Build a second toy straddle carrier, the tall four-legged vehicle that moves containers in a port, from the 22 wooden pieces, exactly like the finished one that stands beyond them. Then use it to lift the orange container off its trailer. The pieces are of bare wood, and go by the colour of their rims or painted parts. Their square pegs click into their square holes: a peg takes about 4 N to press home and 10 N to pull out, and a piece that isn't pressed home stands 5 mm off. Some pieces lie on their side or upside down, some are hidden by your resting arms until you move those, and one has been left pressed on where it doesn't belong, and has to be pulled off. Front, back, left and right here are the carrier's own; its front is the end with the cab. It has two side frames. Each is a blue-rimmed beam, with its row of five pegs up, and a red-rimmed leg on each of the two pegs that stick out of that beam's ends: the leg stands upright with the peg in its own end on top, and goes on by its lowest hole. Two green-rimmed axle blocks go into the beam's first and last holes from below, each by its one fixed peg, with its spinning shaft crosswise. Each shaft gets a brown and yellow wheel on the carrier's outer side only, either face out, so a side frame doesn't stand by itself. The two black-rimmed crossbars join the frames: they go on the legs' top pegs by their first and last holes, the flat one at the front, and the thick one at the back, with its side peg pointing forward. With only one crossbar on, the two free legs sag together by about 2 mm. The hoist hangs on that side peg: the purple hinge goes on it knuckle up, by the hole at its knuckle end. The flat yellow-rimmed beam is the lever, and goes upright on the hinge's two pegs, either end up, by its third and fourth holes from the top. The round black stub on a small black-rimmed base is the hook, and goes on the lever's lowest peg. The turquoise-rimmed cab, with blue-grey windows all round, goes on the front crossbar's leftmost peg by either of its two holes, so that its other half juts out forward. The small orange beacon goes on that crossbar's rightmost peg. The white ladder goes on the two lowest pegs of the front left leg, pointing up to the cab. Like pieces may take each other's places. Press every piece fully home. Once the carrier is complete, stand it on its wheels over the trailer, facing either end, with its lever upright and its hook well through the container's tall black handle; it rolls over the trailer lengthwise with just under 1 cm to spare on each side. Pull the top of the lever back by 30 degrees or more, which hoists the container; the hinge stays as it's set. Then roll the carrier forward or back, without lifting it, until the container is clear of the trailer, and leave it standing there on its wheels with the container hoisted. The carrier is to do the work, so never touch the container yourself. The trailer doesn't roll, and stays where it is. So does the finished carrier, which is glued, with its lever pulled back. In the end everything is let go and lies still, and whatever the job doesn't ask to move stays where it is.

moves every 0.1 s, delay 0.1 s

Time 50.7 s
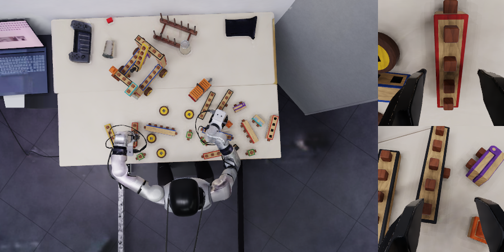C587 R537853287535563569592491462052e553836226 L425865254500600503400500505050e423802218

R488540481495518514500e508465518 L499502498
R502556483490514509500
R497533501497504504500 L500499502
R498513506
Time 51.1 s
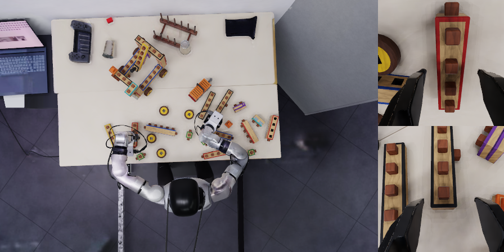C587 R536867283540570559585497447052e556826232 L425865253500600502400500505050e423801218

R495505504e497507498
R494499503e498505498
R494496504502498502500
R494494504503498502500
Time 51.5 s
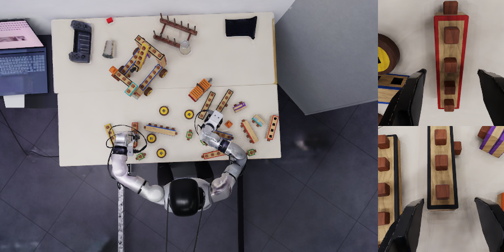C587 R536868283539571558585497447052e555828231 L425865253500600502400500506051e423801218

R494496503502498501500
R495496502
R497498502
R498498501
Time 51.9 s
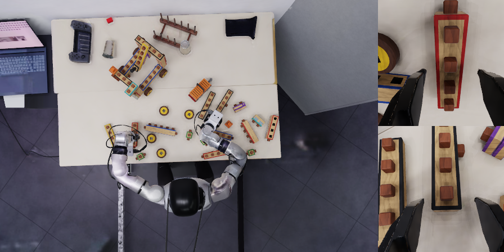C587 R535867284538570560585498448052e555828231 L425865254500600502400500505051e423801218

R498499501
hold
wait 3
R501502502 L500503499
R503504504500500501500 L500506498
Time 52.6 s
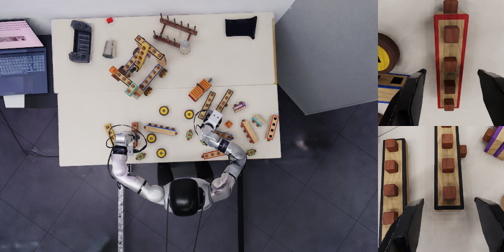C587 R534867284538570560586498448052e555828231 L425865254500600502400500505051e423801218

R506509509 L500514498499499500500
R508513511 L501520497
R510516511e495513495 L500522498
R508516510e494514495 L499519500
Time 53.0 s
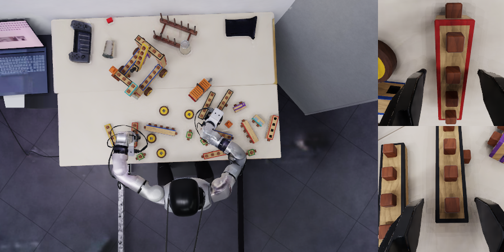C587 R536872288536571560586500449052e554829231 L426872253500600501400500505051e424804219

R508510509 L499515501
R509505508 L498511500
R504504503500501500460 L498506499500500501460
R501503500500500500460 L498503499500500501460
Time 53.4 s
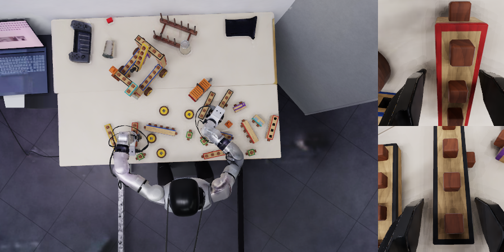C587 R538874290537571560585499448035e553831230 L426875254500600502400500505034e424805219

R501502499500500500463 L499502498500500501463
R500501499500500500470 L500502498499500500470
R501501499500500500470 L499501498499500500470
R501501499500500500470 L499501497499500500470
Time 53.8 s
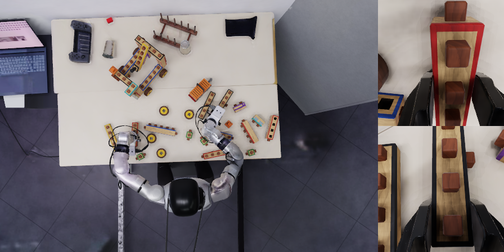C587 R538874290537570560585500448031e553832230 L426875254500600502400500505031e424806219

L499502498
L499501498
L499501498
L499501498
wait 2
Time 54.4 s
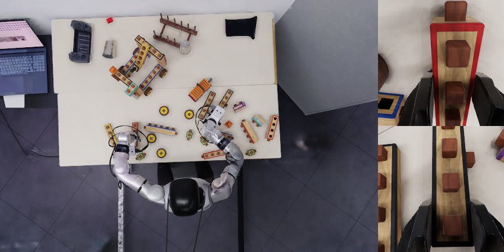C587 R538874290537570561585500448031e553832230 L426875254500600502400500505031e424806219

hold
R500494499 L499494499
R500487499 L500487499
R495477496501499501490 L508476502499497498490
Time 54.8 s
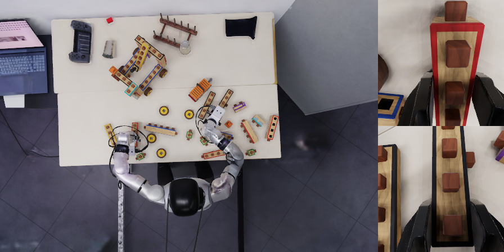C587 R539873290538570560586499448031e554831230 L425874252499600500400499505031e424805219

R490468494503497503490 L517468508500493494490
R474463480509490508490e514506486 L540467516500483485490
R460462467513484512490e515513478 L558469523499475479490
R449456467518479515490 L565469527498469473490
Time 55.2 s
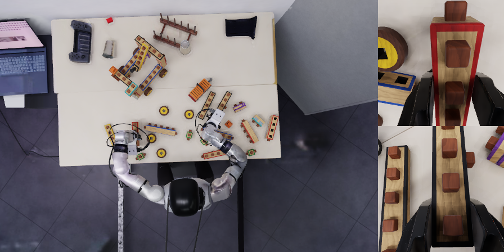C587 R532865281527570566590507456031e558831227 L434865256509600499401509488031e425802221

R445448474522478517490 L559467529498466472490
R442449481522477518490 L548467530498465472490
R441451485522477518490 L543466531498465471490
R439452493521475518490 L535465531498465471490
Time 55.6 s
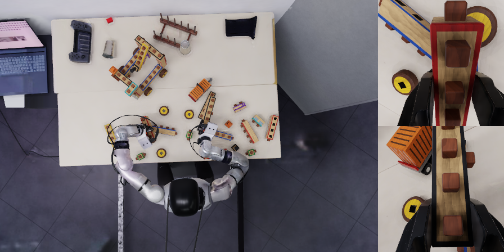C587 R513848274494553584594533486031e559834223 L451857264537593504420534450031e428801223

R439452499521475518490 L531463531499466471490
R441453510520476518490 L522463531499466472490
R443456516520476517490 L517463532499466472490
R453463524517481514490 L506462532499466472490
